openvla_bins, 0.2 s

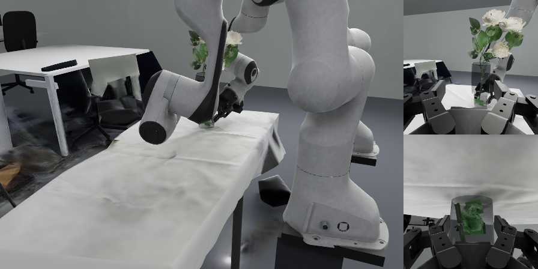R 28 -72 1561, -65 67 -37, 68 27 -69, 66. L -77 -139 1182, 13 -42 90, 99 5 -12, 72. Camera 526, 1 -94 -35

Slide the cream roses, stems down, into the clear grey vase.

129 127 133 128 128 128 77 128 128 128 128 128 128 215
